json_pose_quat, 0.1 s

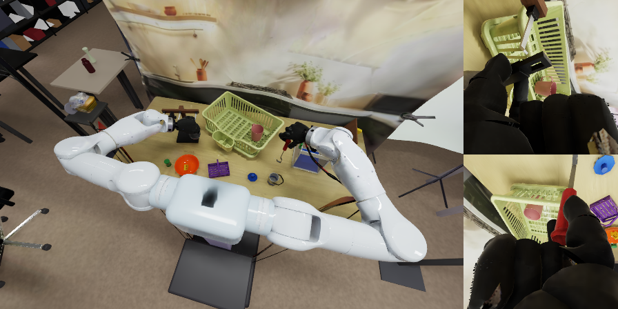R 392 -223 337, -19 33 -93, -87 -50 0, 15, tips 19 -127 204, 13 -160 187, -4 -126 111, 10 -126 101, 20 -115 89. L 469 275 241, 56 8 -83, 18 -98 3, 15, tips 16 142 194, 19 162 183, -1 135 104, 16 126 89, 28 121 85. Camera -138 -92 1042, 50 12 -86, 24 -97 0
{"right": {"position": [0.392, -0.223, 0.337], "rotation": [0.096, -0.849, 0.492, 0.168], "gripper": 0.015, "thumb": [0.019, -0.127, 0.204], "index": [0.013, -0.160, 0.187], "middle": [-0.004, -0.126, 0.111], "ring": [0.010, -0.126, 0.101], "little": [0.020, -0.115, 0.089]}, "left": {"position": [0.469, 0.275, 0.241], "rotation": [0.013, -0.951, -0.089, -0.294], "gripper": 0.015, "thumb": [0.016, 0.142, 0.194], "index": [0.019, 0.162, 0.183], "middle": [-0.001, 0.135, 0.104], "ring": [0.016, 0.126, 0.089], "little": [0.028, 0.121, 0.085]}}

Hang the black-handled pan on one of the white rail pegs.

{"right": {"gripper": 0.000, "thumb": [0.019, -0.128, 0.204], "index": [0.012, -0.160, 0.187]}, "left": {"position": [0.473, 0.274, 0.237], "rotation": [0.013, -0.951, -0.089, -0.295], "gripper": 0.000, "thumb": [0.016, 0.142, 0.193]}}
